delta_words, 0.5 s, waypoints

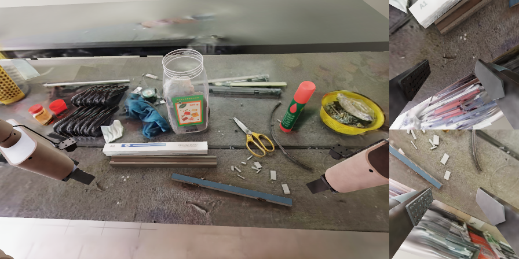R 300 442 157, -10 99 11, 91 5 40, 75. L -342 449 198, 14 99 6, 82 -8 -57, 75. Camera 573, -4 80 59, 100 5 0

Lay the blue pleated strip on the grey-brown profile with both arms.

R left 38 down 18 near 6 tipaway 4 ccw 21 tipleft 4 close 7 L right 121 down 15 away 5 tipaway 5 cw 29 tipright 5 close 7
